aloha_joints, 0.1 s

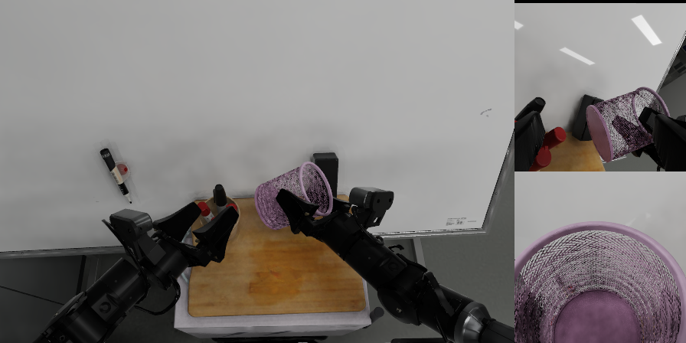R joints 47 69 -25 13 -28 38, 262 -50 188, 76 62 -22, 29 -62 -73, 87. L joints -36 45 -24 30 -8 -76, 223 95 222, 78 -60 -18, -35 -66 66, 86. Camera 14 15 813, 43 1 -90, -2 -100 -2
[-0.629, 0.791, -0.414, 0.531, -0.136, -1.321, 0.86, 0.825, 1.208, -0.435, 0.235, -0.486, 0.671, 0.87]

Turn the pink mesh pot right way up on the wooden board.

[-0.731, 0.787, -0.466, 0.619, 0.095, -1.213, 0.44, 0.811, 1.205, -0.416, 0.158, -0.387, 0.488, 0.75]
